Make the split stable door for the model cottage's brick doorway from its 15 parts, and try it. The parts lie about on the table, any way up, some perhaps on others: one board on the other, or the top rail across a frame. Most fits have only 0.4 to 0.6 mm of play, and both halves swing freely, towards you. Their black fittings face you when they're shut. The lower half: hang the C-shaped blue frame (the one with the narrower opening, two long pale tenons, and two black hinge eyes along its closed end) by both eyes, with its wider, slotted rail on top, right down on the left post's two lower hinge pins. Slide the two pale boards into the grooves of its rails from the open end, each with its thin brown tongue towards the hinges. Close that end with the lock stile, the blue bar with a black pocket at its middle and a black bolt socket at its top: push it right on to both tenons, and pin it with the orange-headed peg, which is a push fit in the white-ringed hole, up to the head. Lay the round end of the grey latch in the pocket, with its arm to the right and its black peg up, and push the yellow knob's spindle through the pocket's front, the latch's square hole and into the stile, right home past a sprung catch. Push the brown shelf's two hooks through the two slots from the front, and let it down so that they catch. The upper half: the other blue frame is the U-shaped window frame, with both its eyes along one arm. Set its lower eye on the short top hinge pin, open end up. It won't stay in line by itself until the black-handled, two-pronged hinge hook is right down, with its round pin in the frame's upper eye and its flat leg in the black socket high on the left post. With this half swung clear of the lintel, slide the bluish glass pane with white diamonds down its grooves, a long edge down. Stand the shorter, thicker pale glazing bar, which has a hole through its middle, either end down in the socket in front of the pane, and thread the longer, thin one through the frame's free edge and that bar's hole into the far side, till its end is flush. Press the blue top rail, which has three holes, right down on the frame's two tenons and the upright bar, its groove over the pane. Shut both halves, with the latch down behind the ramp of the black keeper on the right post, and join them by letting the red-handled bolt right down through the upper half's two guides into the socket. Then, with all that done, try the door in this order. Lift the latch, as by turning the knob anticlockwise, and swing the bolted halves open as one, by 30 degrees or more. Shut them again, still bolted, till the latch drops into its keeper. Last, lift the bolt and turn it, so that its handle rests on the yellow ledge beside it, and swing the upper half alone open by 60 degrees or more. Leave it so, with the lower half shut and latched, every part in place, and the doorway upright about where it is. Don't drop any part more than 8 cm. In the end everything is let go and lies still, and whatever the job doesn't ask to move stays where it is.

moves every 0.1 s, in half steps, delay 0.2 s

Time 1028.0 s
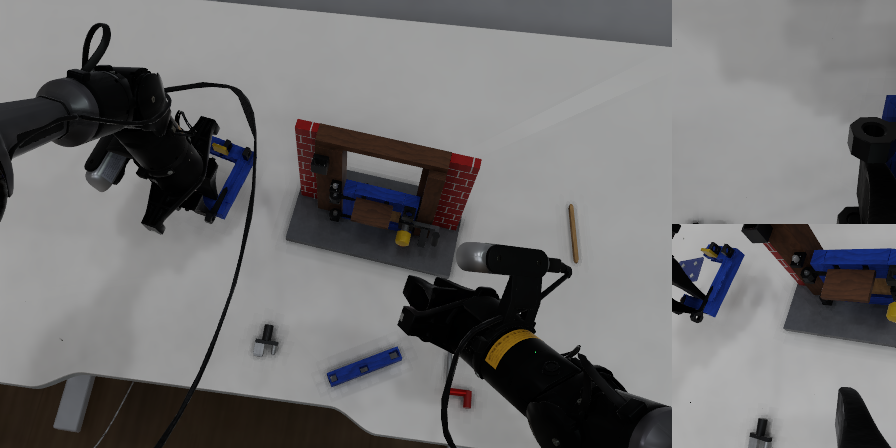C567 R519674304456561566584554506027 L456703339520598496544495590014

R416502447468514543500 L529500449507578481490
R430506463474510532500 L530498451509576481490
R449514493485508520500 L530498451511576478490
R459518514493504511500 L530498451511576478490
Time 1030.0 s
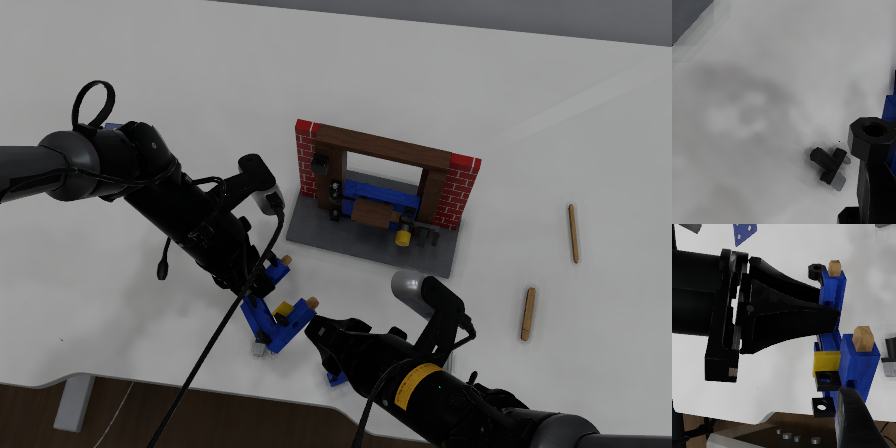C567 R497679295442559556560578480027 L477697314548584476541454421014

L502500488
L502500488
L500502488
L501502492
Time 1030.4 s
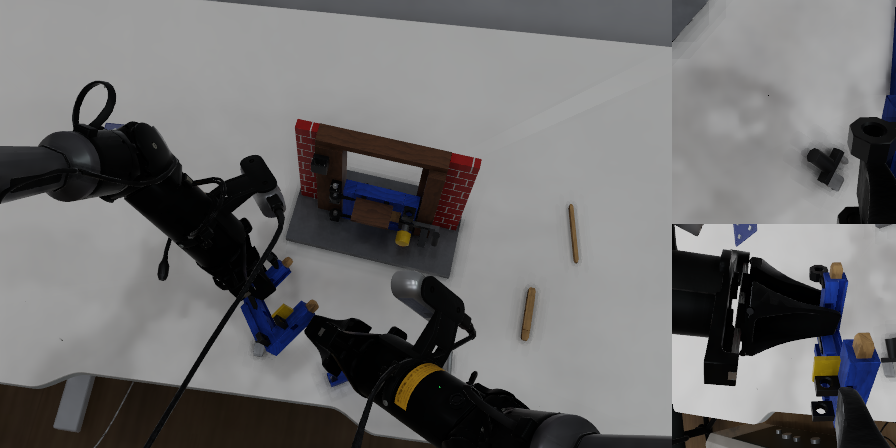C567 R497679295442559556560578481027 L477696313549584475539453421014

L499500496
L500500498
hold
hold
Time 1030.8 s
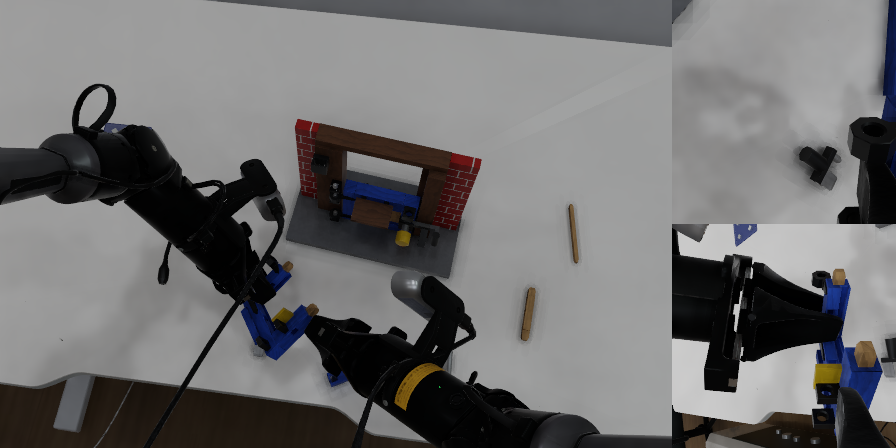C567 R497679295442559556560578481027 L478697312549583474539452421014

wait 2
R491508507
R482516517
R477522521
R475524524
R478524519
R480520517
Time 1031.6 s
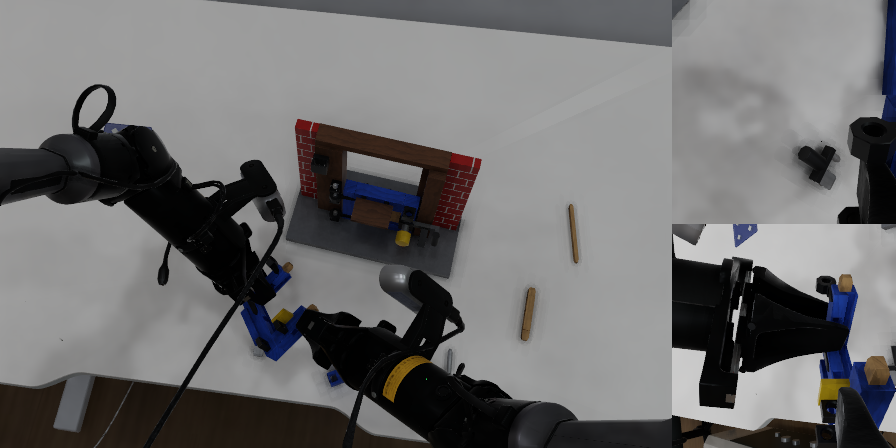C567 R493682298442559556561577481027 L477697312549583474539452421014

R489512510
R495506505
R498504500498502502480
R500502500498502502480
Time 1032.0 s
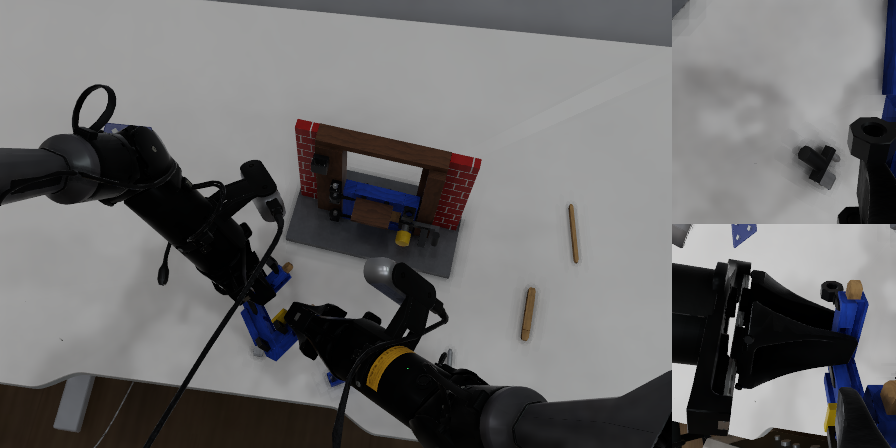C567 R491684300442559556561577481027 L477697312549583474539452421014

R500502500498500502491
R500502500498500502492
R500502500498500502492
hold
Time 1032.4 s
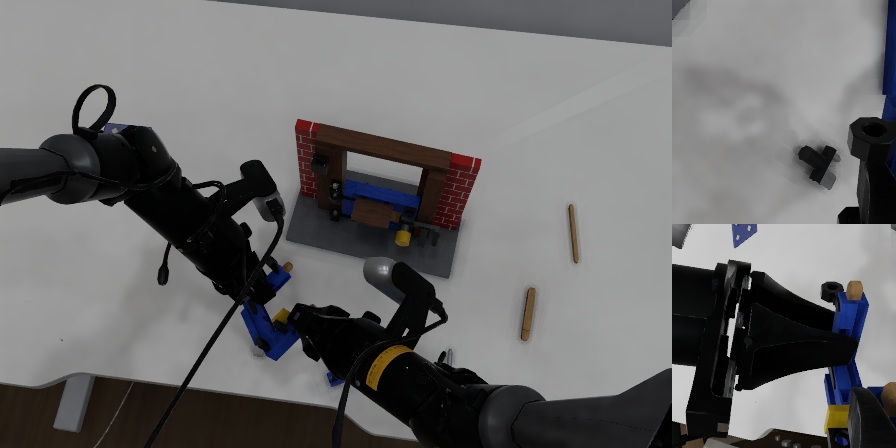C567 R491684300441559556560578482016 L477697312549583474539452422014

hold
hold
hold
hold
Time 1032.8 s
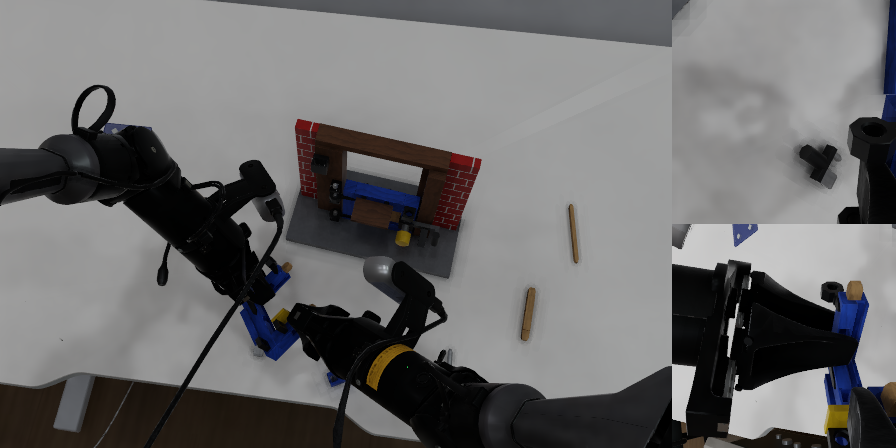C567 R491684300441559556560578482016 L477697312549583474540452422014

L502500500500502500514
L502500500500502500512
L502500500500500500508
L501500504
L499500506
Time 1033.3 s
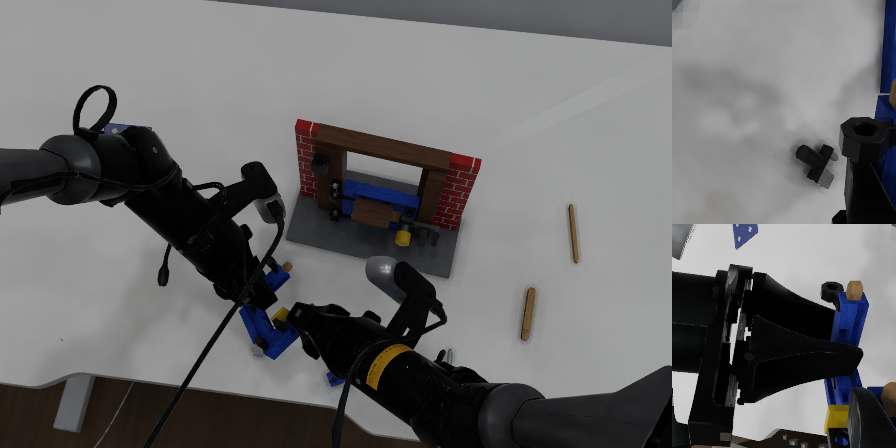C567 R491684300441558556558579479016 L478697311549583473538452421025

L499500506
L491486509
L482472515
L481450523507500495500
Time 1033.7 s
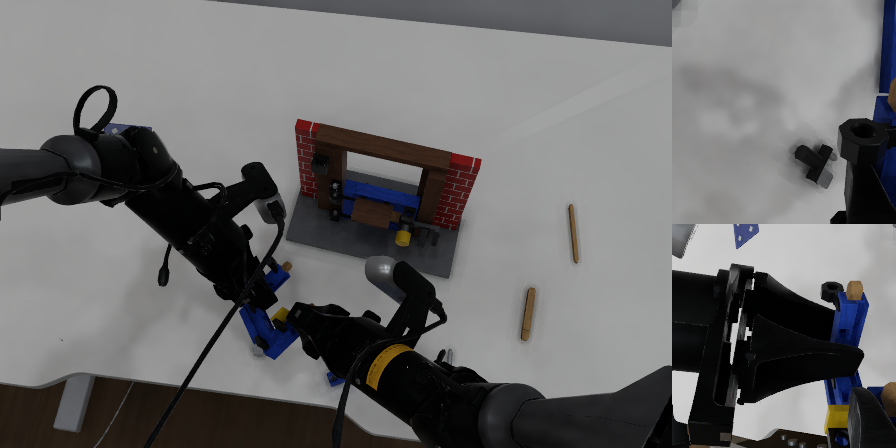C567 R491684300441558556559578480016 L478696311549583473538452421025

L482438527513500492500
R510498511519494489490 L499418535528504480500
R519496524537488479490 L512404541543508472500
R529492534554484468490 L520394542552510467500
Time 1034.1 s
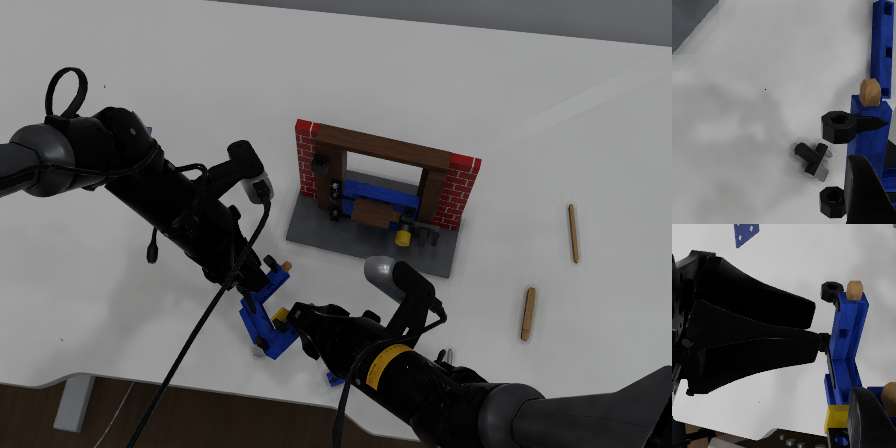C567 R491684300441558556561578483016 L476686316553582479537456418025

R534490542560486465490 L522392539554510466500
R539488545559488461490 L515406532549506473500
R543486545559490460490 L508422527543504478500
R546484542558492456490 L500456516527500488500
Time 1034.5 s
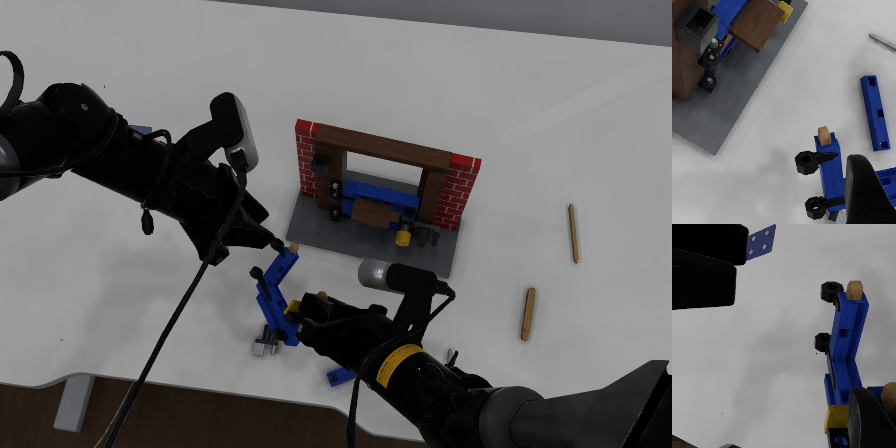C567 R495683305444550566575565514016 L480667322568573498523476406025

R548484540558492454490 L497484510511498494500
R550484540556494452490 L495502505
R552482537554496450490 L494506503
R547482536548498455490 L494508503
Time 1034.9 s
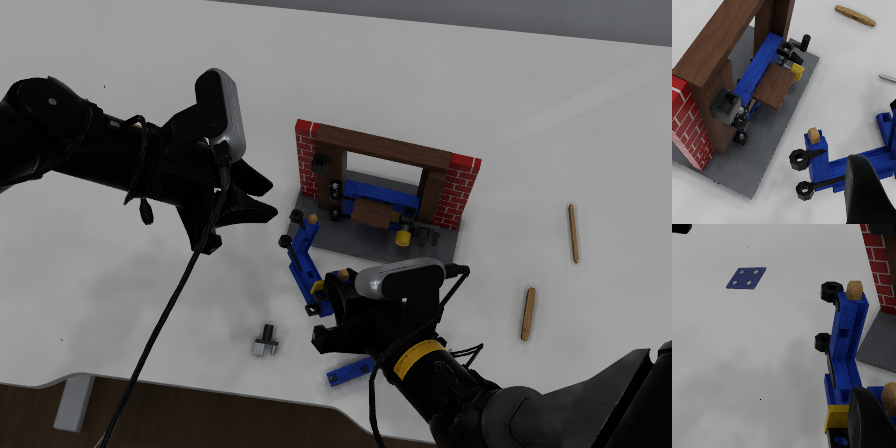C567 R501681311451541577586535537016 L481660324572569505520486403025

R546484538541500458490 L494506503
R536490541527502474490 L496504503
R526496545514504488490 L498504502
R515498532506504497490
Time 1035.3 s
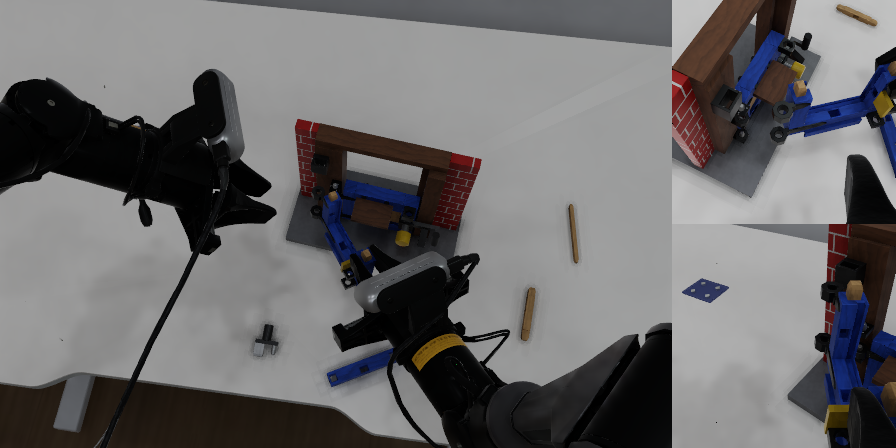C567 R508679316457533584590504544016 L480661324572569506521486403025

R501494520
R495492511
R495492509
R497494508
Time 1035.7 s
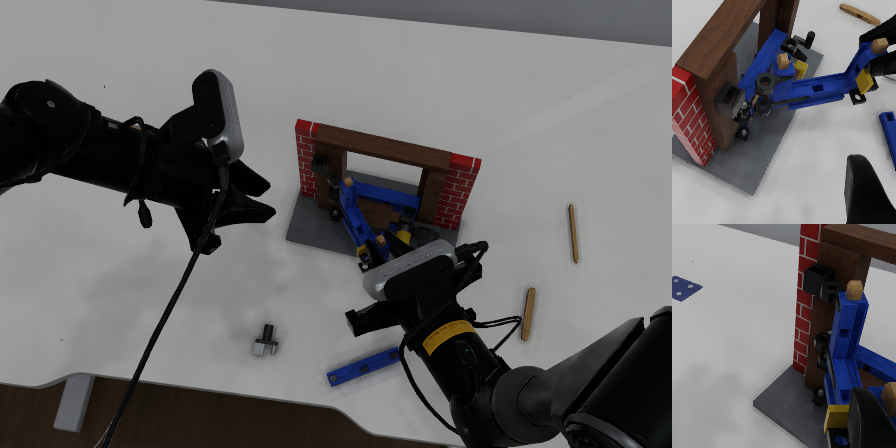C567 R510680319459533585590502543016 L480661324572569506522486404025

R497494508
R497494506
R497496505
hold
hold
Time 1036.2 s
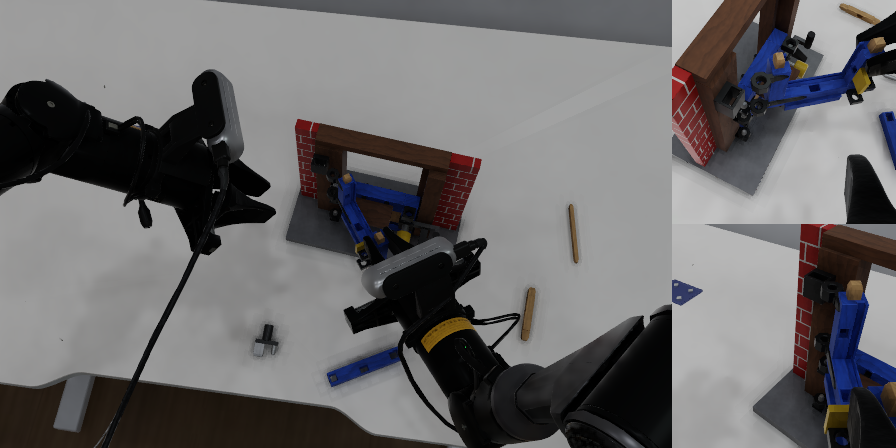C567 R509679319459532585590502543016 L480661324572569506522486404025

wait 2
R503498506
R506498511
R506500515
R504502518
R501502510
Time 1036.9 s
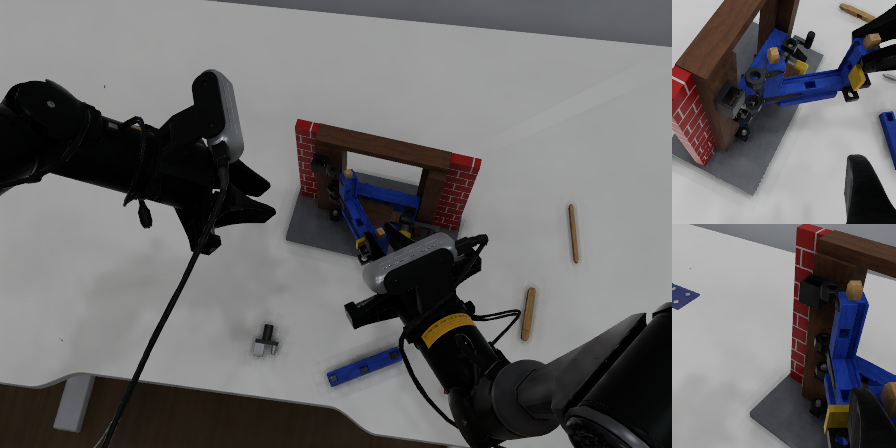C567 R510679321459532586591502542016 L480661324572569506522486404025

R501504504
R500504498
R500506498
R500508498498498498490
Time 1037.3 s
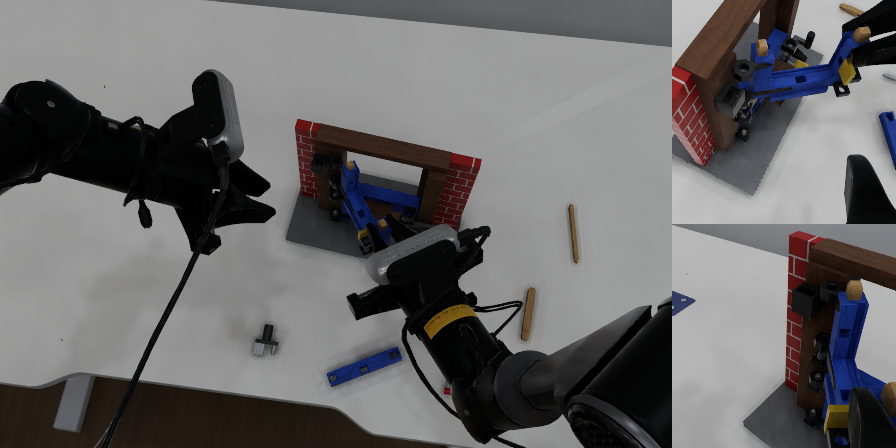C567 R510678323459531586590502543016 L480661324572569506522486404025

R500510498
R500510498
R500508500
R500506500
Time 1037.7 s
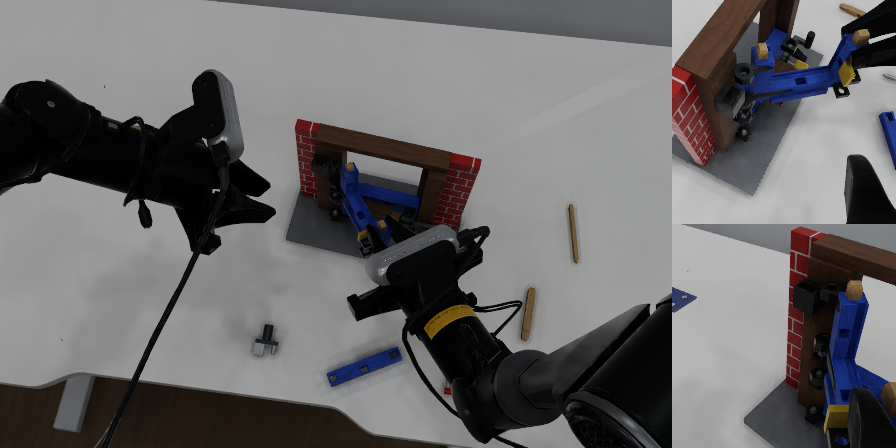C567 R510679323459532585590501543016 L480661324572569506522486404025

hold
R500504500
R500506500
R500506500
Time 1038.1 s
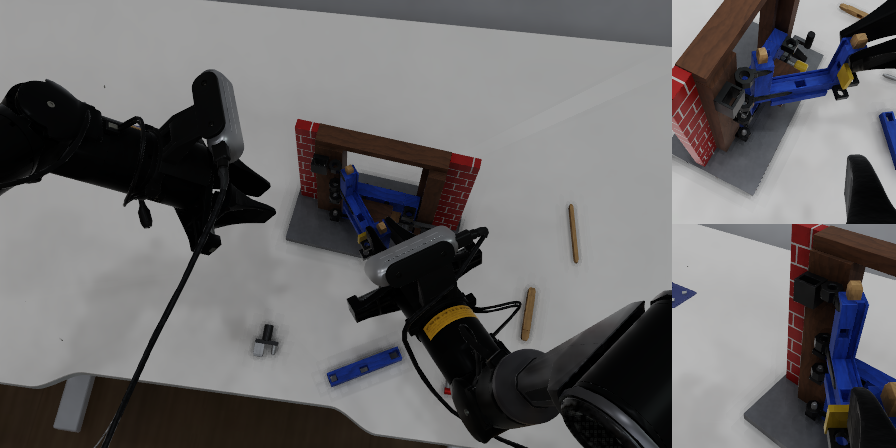C567 R510680323459532585590501543016 L480661324572569506522486404025

hold
hold
hold
hold
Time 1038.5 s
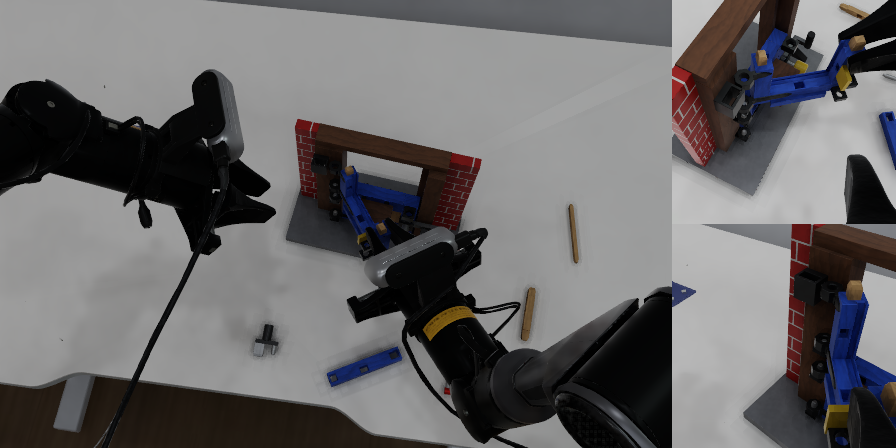C567 R510681323459532585590501543016 L480661324572569506522486404025

L500526488482490513500
L500554474463482523500
L499576462450472533500
L496586458447466540500
L493586461452462545506
L489584463454458547506
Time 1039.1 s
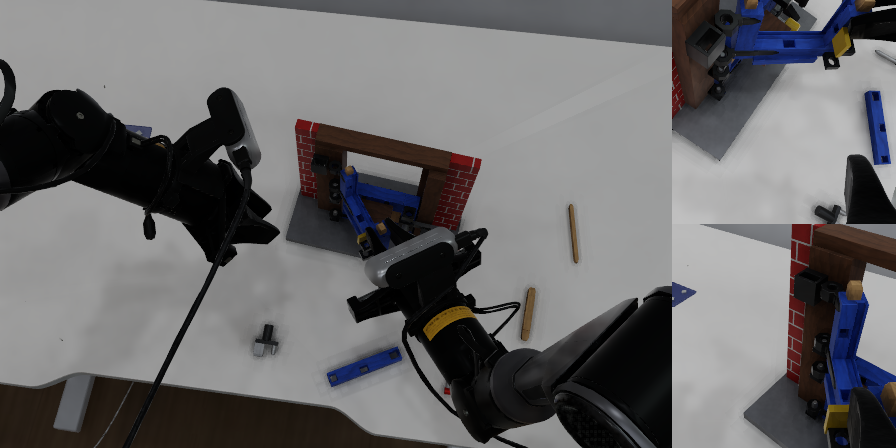C567 R510681323458532585590502543016 L480671319561579498537469413025

L487582467462454550500
L486578472469450551500
L487574480479448551500
L486572484485446553500
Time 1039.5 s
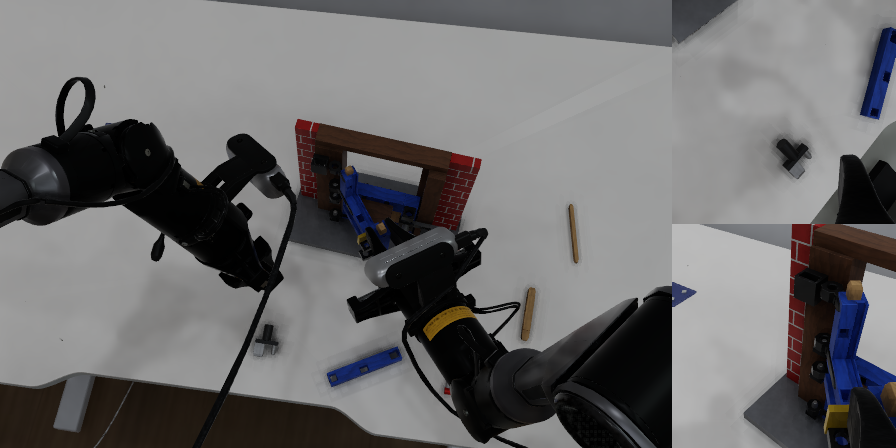C567 R510681323458532585590502543016 L478684312542590488562462432030

L491568491495442549500
L493564495503440548500
L500562500512442541500
L505560505517444536500
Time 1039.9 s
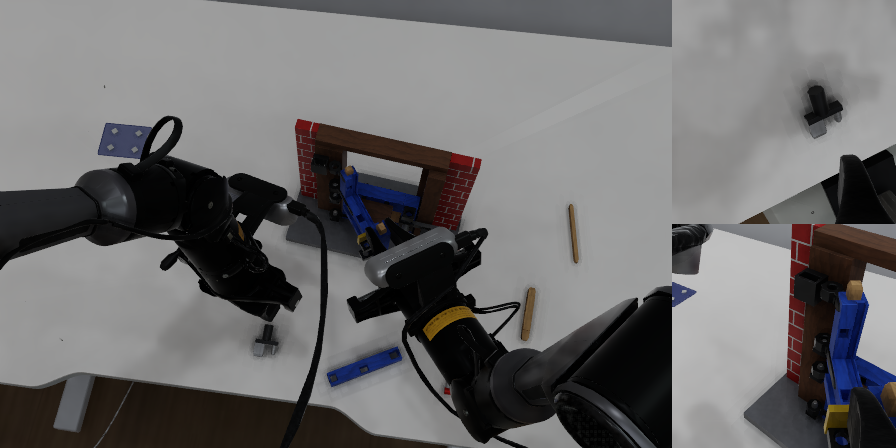C567 R510681323458532585590502543016 L475698306515598488591482462030

L507556509515464522500
L508550513512480511500
L510530513506496501500
L510514511
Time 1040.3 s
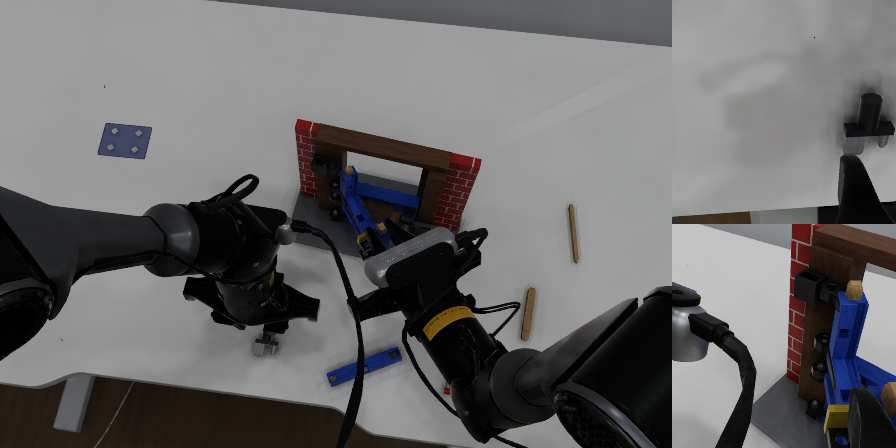C567 R510681323458532585590502543016 L474707305500600495599499484030

L507504509
L505500507
L505500507
L505500507
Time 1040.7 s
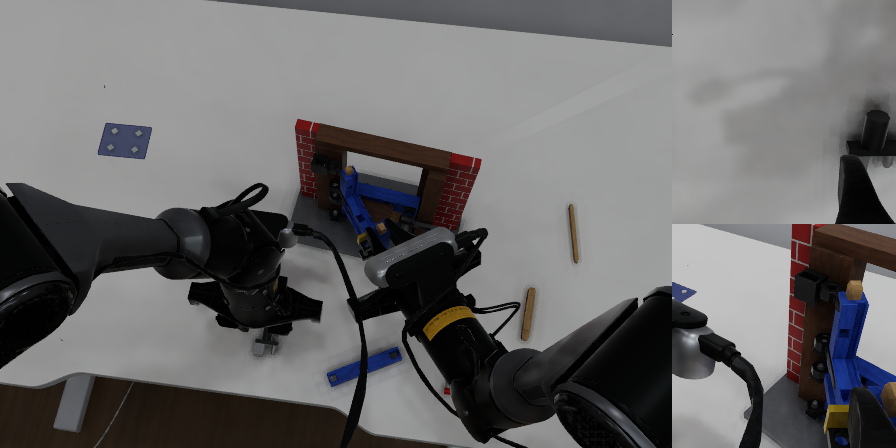C567 R510681323458532585590502543016 L475710306500600496599500486030

L505500505
L505498503
hold
hold
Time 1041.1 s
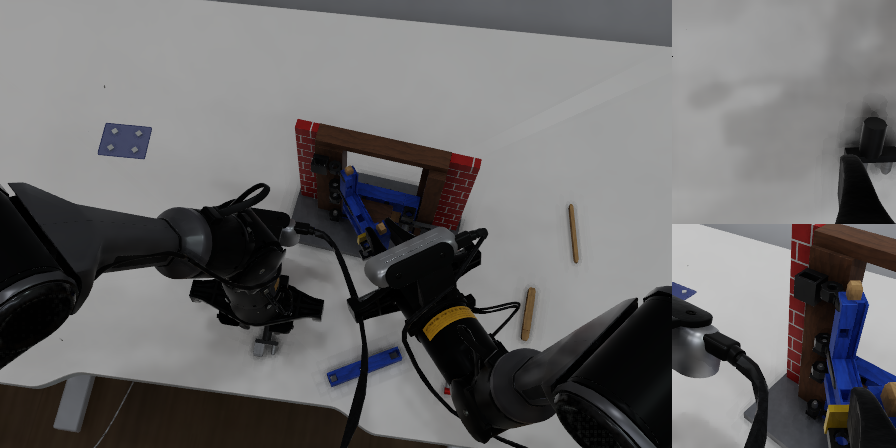C567 R510681323458532585590502543016 L475710307500600497599499484030

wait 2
L500514500
L502528500
L502540500
L502542500
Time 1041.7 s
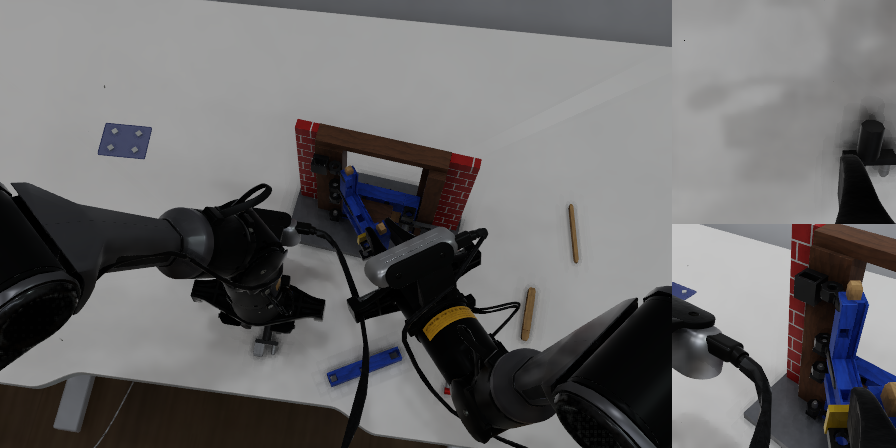C567 R510681323458532585590502543016 L475711307500600497599500485030

L500538498
L498534498
L495522497
L495512497
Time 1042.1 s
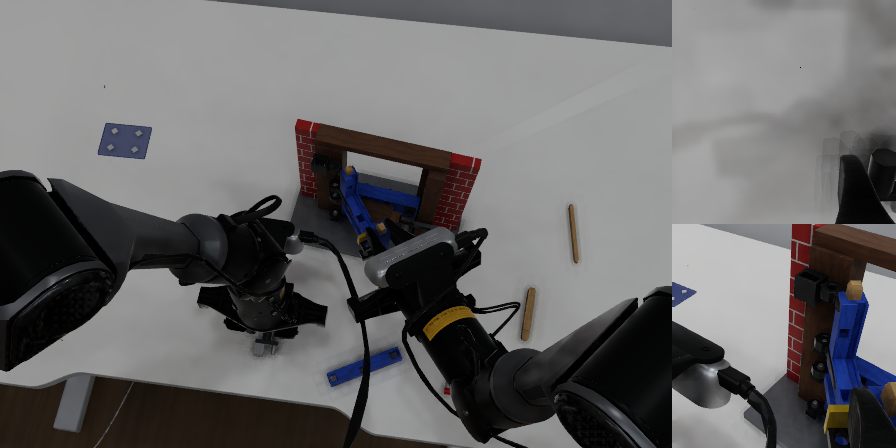C567 R510681323458532585590502543016 L476718307500600498599499485030

L493504495498500502470
L493502495499500504470
L493502495498500502485
L493502495498500502491
